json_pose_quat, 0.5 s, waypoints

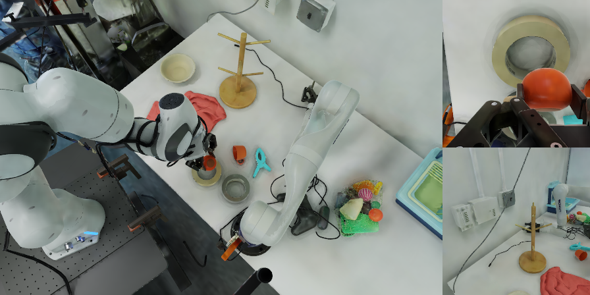R 458 -92 100, 10 -27 -96, 94 35 0, 52. Camera 296 -400 1093, 22 30 -93, 81 -58 0
{"arm": {"position": [0.458, -0.092, 0.100], "rotation": [0.119, 0.566, 0.812, -0.083], "gripper": 0.052}}

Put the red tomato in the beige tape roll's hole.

{"arm": {"position": [0.448, -0.090, 0.090], "rotation": [0.115, 0.567, 0.812, -0.080], "gripper": 0.012}}
